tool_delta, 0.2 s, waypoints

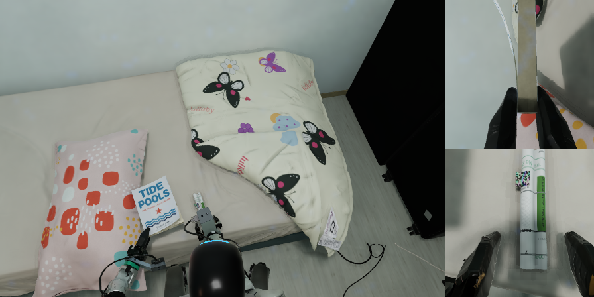R -71 1212 359, -28 65 71, 93 0 37, 60. L -270 1115 291, 30 11 95, -5 99 -10, 15. Camera 1248, 0 87 49, 100 0 0

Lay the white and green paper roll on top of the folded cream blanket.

R494504506498500501494 L500500500500500500485
